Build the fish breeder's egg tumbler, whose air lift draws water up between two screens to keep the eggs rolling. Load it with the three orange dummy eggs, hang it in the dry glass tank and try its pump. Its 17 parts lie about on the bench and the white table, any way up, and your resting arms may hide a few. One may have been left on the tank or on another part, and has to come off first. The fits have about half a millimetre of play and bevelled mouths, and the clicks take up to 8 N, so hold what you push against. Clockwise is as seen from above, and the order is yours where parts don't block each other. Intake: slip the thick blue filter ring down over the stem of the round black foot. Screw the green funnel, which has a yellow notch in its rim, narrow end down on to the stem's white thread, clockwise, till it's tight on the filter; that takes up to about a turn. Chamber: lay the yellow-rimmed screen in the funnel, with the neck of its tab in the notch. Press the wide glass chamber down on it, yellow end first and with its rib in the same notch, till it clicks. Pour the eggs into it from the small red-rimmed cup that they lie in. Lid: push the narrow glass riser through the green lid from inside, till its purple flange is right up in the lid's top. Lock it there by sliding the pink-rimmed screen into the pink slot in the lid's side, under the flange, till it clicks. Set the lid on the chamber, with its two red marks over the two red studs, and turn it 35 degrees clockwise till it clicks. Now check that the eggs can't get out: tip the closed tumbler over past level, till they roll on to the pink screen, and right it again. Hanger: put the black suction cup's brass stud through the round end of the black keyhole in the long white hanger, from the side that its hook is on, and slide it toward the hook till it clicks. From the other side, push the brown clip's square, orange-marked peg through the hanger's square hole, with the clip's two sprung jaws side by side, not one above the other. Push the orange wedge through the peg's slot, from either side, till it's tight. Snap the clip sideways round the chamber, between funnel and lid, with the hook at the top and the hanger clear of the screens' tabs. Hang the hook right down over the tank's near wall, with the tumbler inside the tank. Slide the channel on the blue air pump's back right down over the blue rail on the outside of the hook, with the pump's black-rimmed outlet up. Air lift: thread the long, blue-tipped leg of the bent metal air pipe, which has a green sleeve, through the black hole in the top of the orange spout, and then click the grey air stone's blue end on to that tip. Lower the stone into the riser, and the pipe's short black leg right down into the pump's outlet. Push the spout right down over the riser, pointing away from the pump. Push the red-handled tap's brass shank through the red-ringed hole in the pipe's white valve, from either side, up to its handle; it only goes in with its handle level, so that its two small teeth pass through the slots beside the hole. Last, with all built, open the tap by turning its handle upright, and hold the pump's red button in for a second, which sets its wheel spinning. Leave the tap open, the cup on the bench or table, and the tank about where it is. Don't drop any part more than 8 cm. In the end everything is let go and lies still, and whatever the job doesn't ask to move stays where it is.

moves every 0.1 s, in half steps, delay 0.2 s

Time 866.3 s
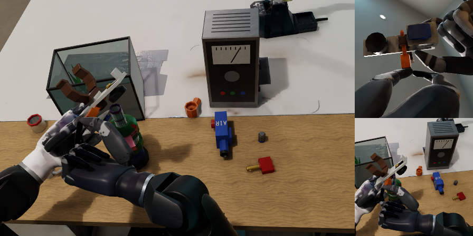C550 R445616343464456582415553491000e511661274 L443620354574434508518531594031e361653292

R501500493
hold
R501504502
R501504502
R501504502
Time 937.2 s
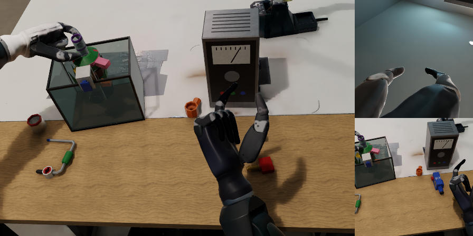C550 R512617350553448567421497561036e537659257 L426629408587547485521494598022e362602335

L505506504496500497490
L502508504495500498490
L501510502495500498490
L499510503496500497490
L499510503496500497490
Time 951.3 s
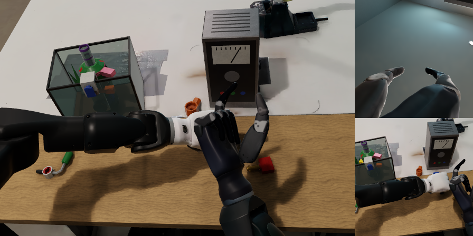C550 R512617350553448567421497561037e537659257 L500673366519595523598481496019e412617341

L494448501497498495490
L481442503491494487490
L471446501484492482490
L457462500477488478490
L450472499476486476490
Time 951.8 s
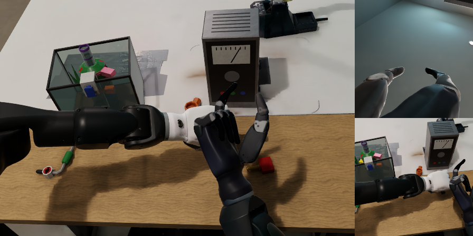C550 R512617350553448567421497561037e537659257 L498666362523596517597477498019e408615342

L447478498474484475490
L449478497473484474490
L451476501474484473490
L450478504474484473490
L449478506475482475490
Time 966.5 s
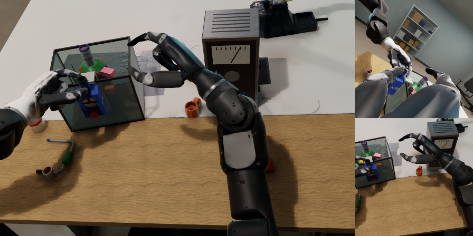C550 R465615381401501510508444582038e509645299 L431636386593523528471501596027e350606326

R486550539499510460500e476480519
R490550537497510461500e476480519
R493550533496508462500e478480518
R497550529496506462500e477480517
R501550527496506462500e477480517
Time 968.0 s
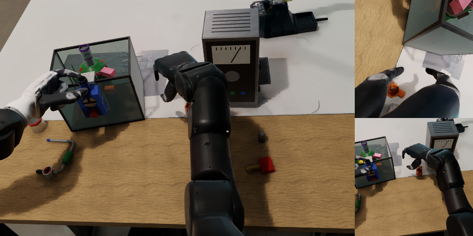C550 R470654399458588520474467591038e495632309 L431636386593523528471501596027e350606326

R515520499494500471500e483484507
R515516499492500472500e483484507
R515512499493500474500e484484508
R514508497494498476500e485486506
R513508495494498476500e487486505
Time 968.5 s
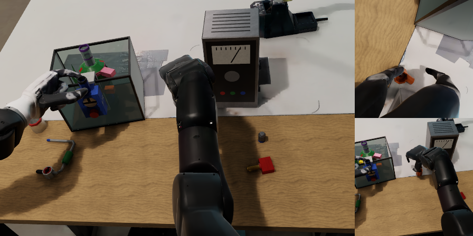C550 R476660399481597515469480593038e491629311 L431636386593523528471501596027e350606326

R513508495495500478500e487488505
R512504496496500480500e487488505
R512502496495498482500e488488504
R510502497495498482500e489488506
R510500497496500484500e491490505
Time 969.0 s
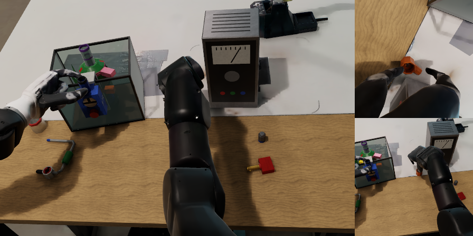C550 R480663398501599510466491594038e488626312 L431636386593523528471501596027e350606326

R507498496497500486500e492492502
R506498499496500488500e492492502
R506498499497498490500e495492503
R504496500499498494500e496496500
R502498499500500496500e496498500
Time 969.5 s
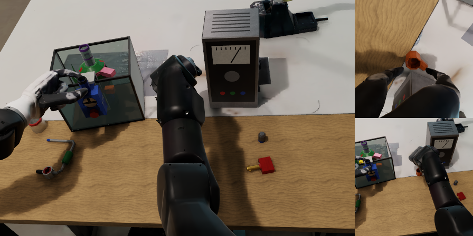C550 R483664397515599506465500594038e487624312 L431636386593523528471501596027e350606326

Re496498500
Re497498499
hold
hold
hold
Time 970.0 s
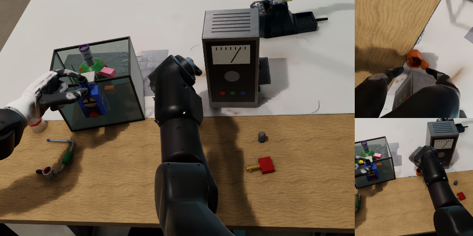C550 R483664397517598506465500594038e486624312 L431636386593523528471501596027e350606326

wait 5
R502500499499500498506
R502500499499500498506
Re517504502
Re517504502
R510502502
R506506499
hold
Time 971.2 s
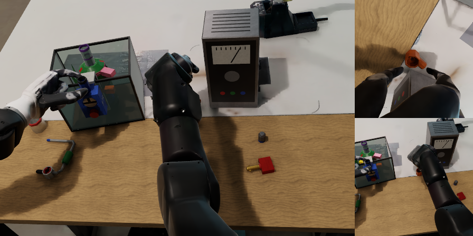C550 R483662397518598506465501594040e487624313 L431636386593523528471501596027e350606326

hold
hold
hold
hold
hold
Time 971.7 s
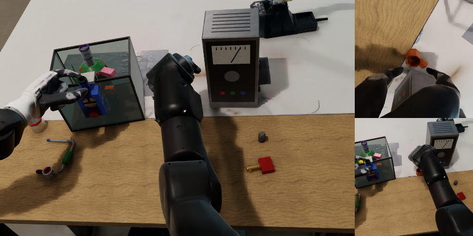C550 R483663397517598506465500594040e488624313 L431636386593523528471501596027e350606326

hold
L495496498
L489492497
L478480493
L470472491
L469452493
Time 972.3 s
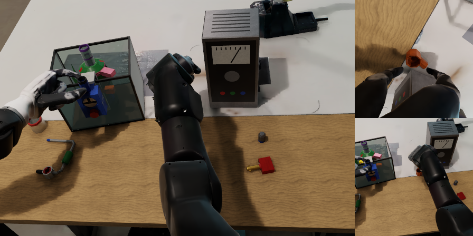C550 R483663397517598506465500594040e488624313 L429635386593523528471501596027e349604325

L472438494
L485422497503500501505
L494418501503500501505
L499434503
L499450503
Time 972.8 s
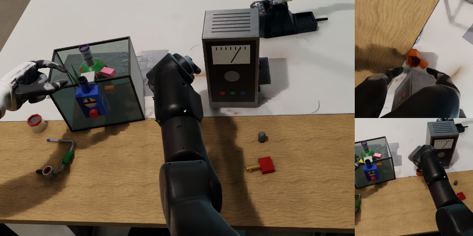C550 R483663397517598506465501594040e488624313 L424622384593524528470504595028e344596322

L500474500e499472503
L502490499e501480502
L502492499
L502492499
L502494499
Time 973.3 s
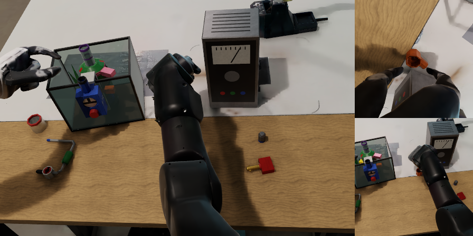C550 R483663397517598506465501594040e488624313 L423617384593524528471502596029e343590322

L502496499
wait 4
Le499500498
L498498501503502501500e499502498
L499496503507502501500e499502498
L500494504511502503500e499504498
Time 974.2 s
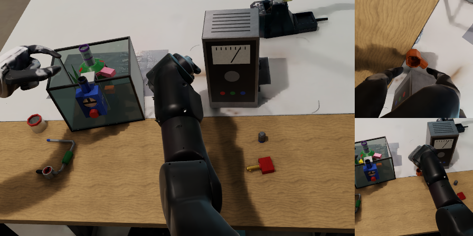C550 R483663397517598506465501594040e488624313 L424616384593524528471502596029e343590322

L502492504514504504500e499506498
L504492503516506505500e499508498
L503492501516506505500e498510496
L503492501519506506500e498512496
L504492500522508507500e498514496
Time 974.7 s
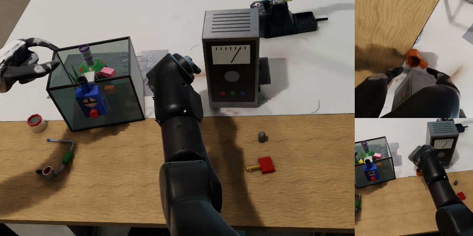C550 R483663397517598506465501594040e488624313 L424612384593523527475488596029e343591321

L506492499523510508500e498514496
L507494496523510510500e498516496
L508494494526510511500e498518496
L511496490526512511500e498518496
L511498487527512513500e498518496
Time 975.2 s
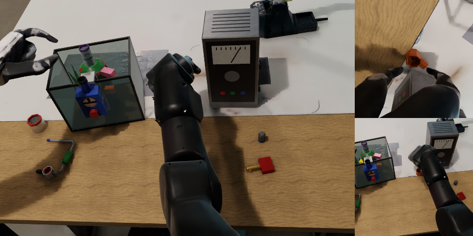C550 R483663397517598506465501594040e488624313 L425608384594524525484464592029e342593320

L510502485529512516500e497518495
L511506483530514518500e497520495
L512510480530514518500e496520493
L511514478531514520500e498522492
L512520476532514522500e498522492
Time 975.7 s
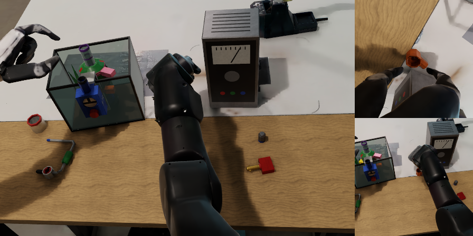C550 R483663397517598506465501594040e488624313 L428607380593530522502438578029e341597319

L509526475531514524500e498522492
L510534472530516527500e497522490
L508538473530514527500e497522490
L507544474531514529500e497522490
L506550472529514530500e497522490
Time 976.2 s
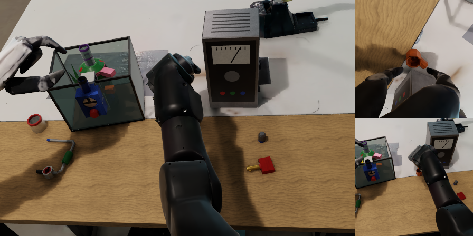C550 R483663397517598506465501594040e488624313 L430612373587544521527420553029e340601317

L502556474528512533500e496522488
L500560475529512534500e496522488
L497564477528512535500e496520488
L492568480527510533500e496520488
L489572483526510536500e496520488
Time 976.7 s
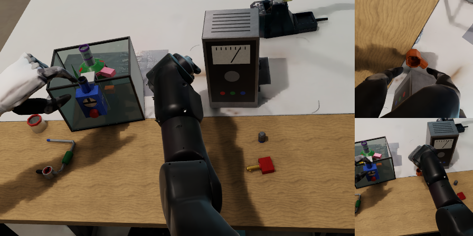C550 R483663397517598506465501594040e488624313 L431624366575561526556421524029e339605315

L485574485526510536500e498520488
L481574490526508536500e497520486
L477574492524506537500e497520486
L474574493521506536500e497520486
L471572497520506534500e497518486
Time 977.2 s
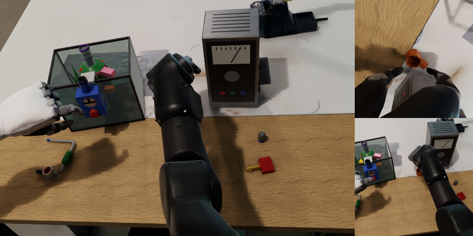C550 R483663397517598506465501594040e488624313 L427640363556574538580440499029e339609312

L469570501520504534500e498516488
L467566502520504534500e498516488
L465562503519504533500e497516486
L464558505519502531500e498514488
L464554505518500529500e498514488
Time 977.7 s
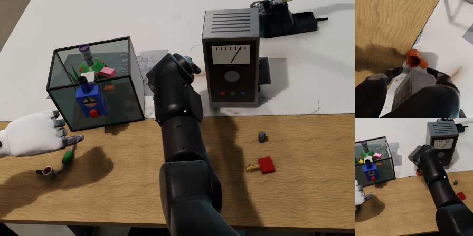C550 R483663397517598506465501594040e488624313 L419654363535579551594469484029e338612309

L464548505514500527500e498512488
L467544506513502525500e499512489
L468540508512502523500e500512491
L470536507511500521500e500510491
L471530506510498519500e498508492
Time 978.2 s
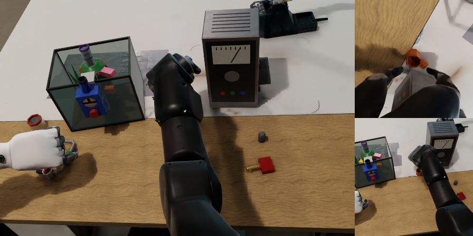C550 R483663397517598506465501594040e488624313 L411664365518577562597494478029e337614307

L478526505508500516500e498508492
L482520505507500512500e499508494
L486516503504500507500e500506496
L490512503503498505500e500504496
L494508501e501504497
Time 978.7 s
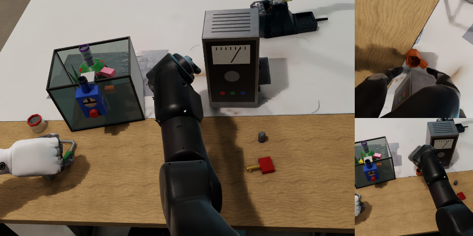C550 R483663397517598506465501594040e488624313 L406668366510574567597507478029e337615306

L498504501
L498504501
L498504501
L498504501
L500504500
hold
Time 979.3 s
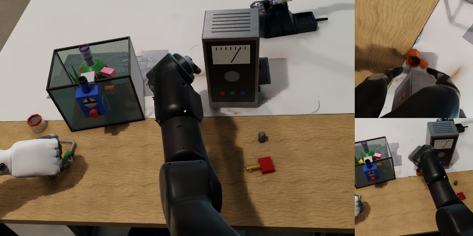C550 R483663397517598506465501594040e488624313 L405669367508574567597509479029e337616305

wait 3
R502504499 L499504503
R502508499 L500508504
R503518501 L502516508
R505524502 L503520510
R504520500e526508502 L504514507e508494516
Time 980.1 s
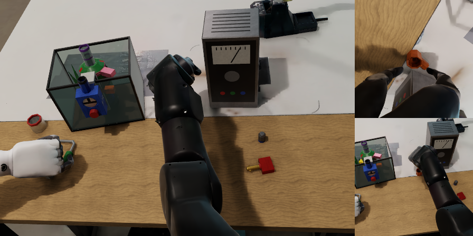C550 R483665397517598506465501594040e489624313 L405671368507573568597510479029e337616306

R507516501e528508501 L504512507e507490517
R519516501 L503508510
R513518500 L503504514
R504514500 L506506511
R503512501 L506506508
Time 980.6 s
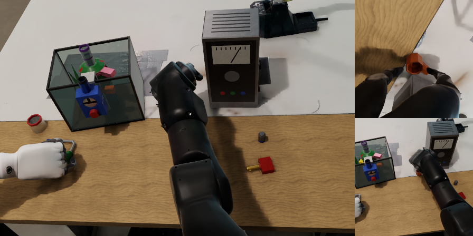C550 R484669397518598505465501594040e492625313 L405675369507574567597510480029e339617308

R501512502e518500504 L505506509
R503506501e518500504 L505502506
R513502502 L505498504
R508500503502500499460 L504496503501502497468e502490508
R501498502500498500460 L502496504501502497468
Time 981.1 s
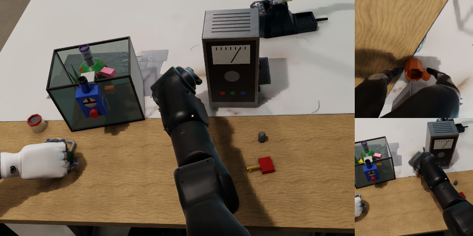C550 R483671397517598506464501593040e494625313 L405677370507574567597509480029e340619309

R503500501500500500475 L501496502502502499487
R501498502500500500475 L501496502500502500487
R500498500500500500475 L499496503500500500487
L499496503
hold
